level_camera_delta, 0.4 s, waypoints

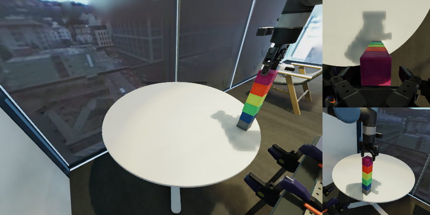R 448 186 511, 0 100 -1, 82 1 58, 84. Camera 505, -2 57 82, 100 4 0

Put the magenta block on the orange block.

R500438500501500500501
